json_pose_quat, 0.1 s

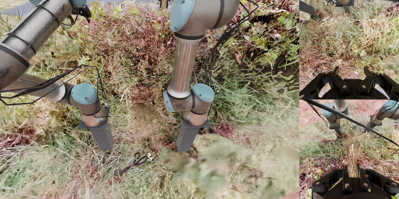R 462 -117 1161, 0 0 -100, 8 100 0, 33. L 372 365 1099, 48 -1 -88, 1 100 -1, 88. Camera -554 -6 1437, 68 -3 -74, -2 -100 1
{"right": {"position": [0.462, -0.117, 1.161], "rotation": [0.002, -0.039, -0.999, 0.000], "gripper": 0.033}, "left": {"position": [0.372, 0.365, 1.099], "rotation": [0.247, 0.001, 0.969, -0.007], "gripper": 0.088}}

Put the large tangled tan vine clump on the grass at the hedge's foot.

{"right": {"position": [0.436, -0.112, 1.179], "rotation": [0.001, -0.040, -0.999, 0.000], "gripper": 0.000}}
